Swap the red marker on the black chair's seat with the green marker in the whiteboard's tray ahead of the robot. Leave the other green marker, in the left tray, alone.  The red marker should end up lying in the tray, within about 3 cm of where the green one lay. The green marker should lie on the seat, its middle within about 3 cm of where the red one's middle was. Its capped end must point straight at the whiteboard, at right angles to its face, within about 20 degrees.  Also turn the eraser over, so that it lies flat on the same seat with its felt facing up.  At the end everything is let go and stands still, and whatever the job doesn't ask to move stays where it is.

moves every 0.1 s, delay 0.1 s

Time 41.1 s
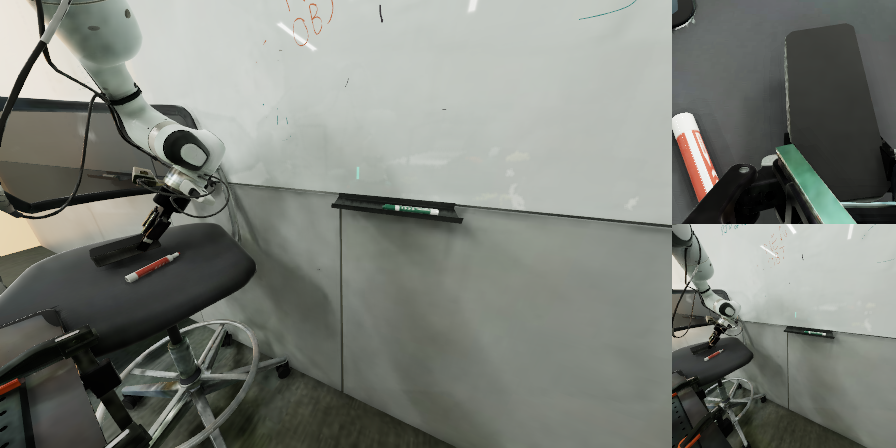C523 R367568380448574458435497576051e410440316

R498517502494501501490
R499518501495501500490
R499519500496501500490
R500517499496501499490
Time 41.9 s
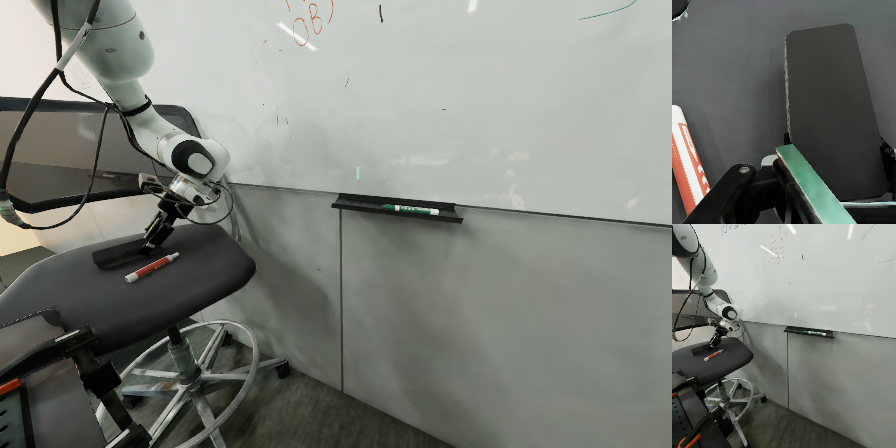C523 R366571381446571456435497576051e410445319

R500511499496501498490
R501510499496501498490
R501508499497501498490
R502505500498501498490
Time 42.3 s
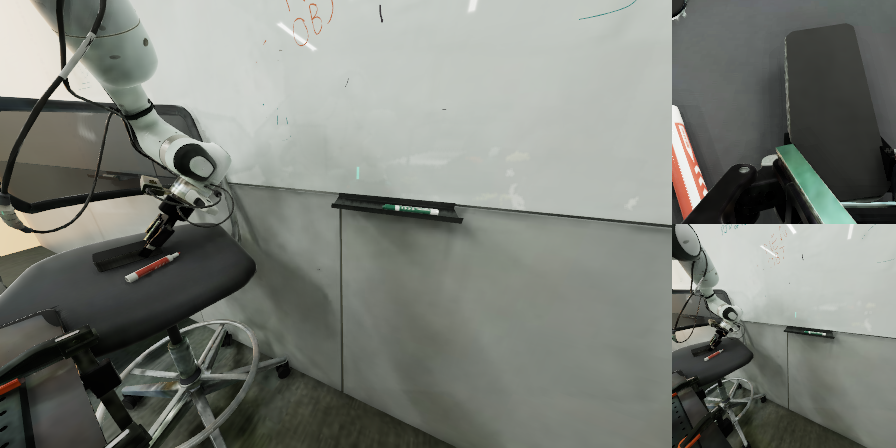C523 R366573380445570455435498576051e410447320

R502502500
R503501500
R503501500
R502501499
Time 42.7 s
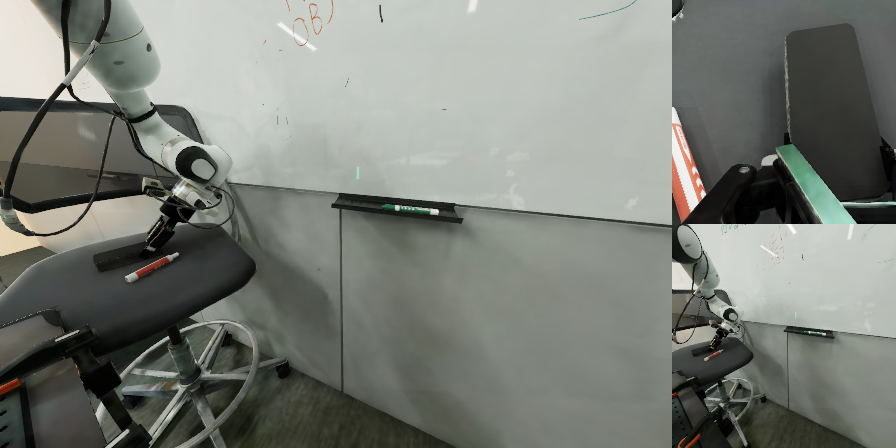C523 R366574381445570454436499577051e411449321

R502501499
R501501498
R501501498
R501500498
R501500498
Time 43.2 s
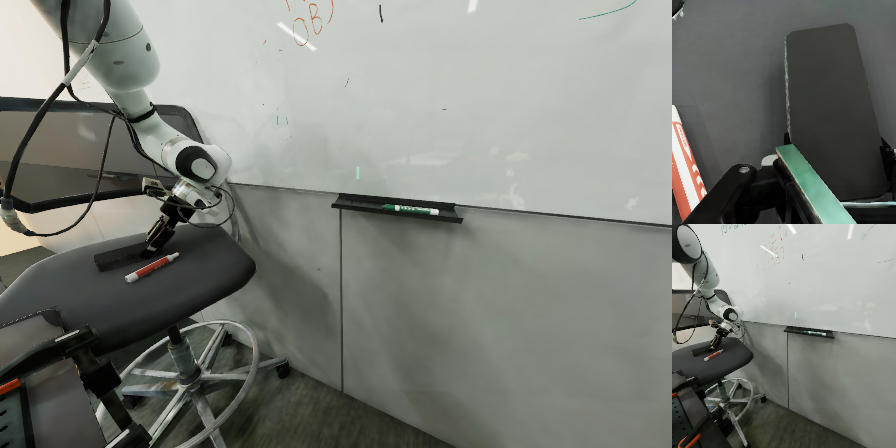C523 R366574381446570454435500576051e410449321

R501500498
R501500498
R501500498
R501500498
R501500498
R501500498500500500526
R501500498500500500526
R501500499500500500526
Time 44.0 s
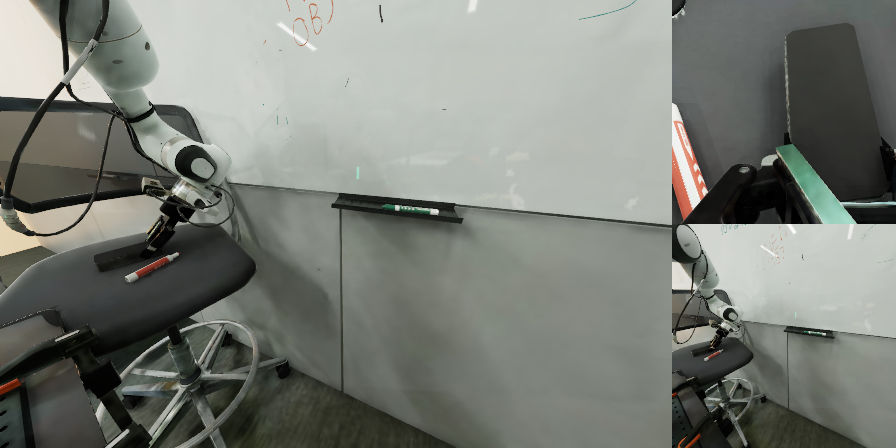C523 R366574380446570454435500576055e410448321

R499500501500501500518
R498499503501501500508
R497498503
R496498502
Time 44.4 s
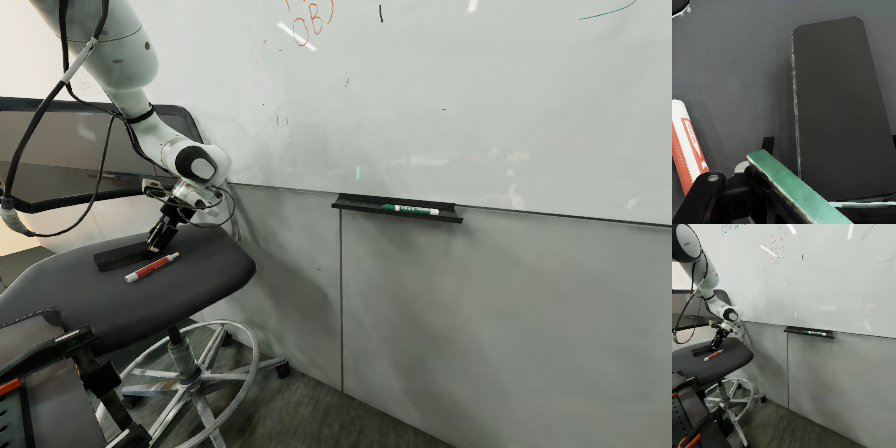C523 R367574380447571454435501576076e410448320

R497497501
R497497501
R498497501
R498498501
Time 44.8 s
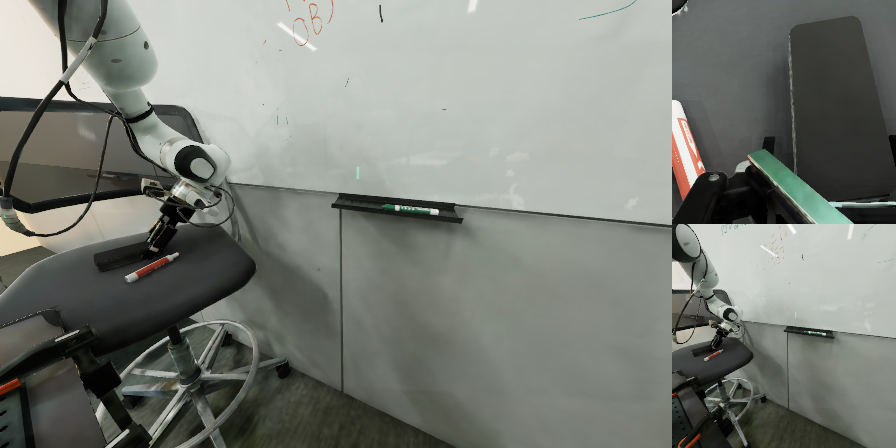C523 R367574380447571454435501576076e410448320

R498499500
R498485500
R499471500
R506462499501499500500
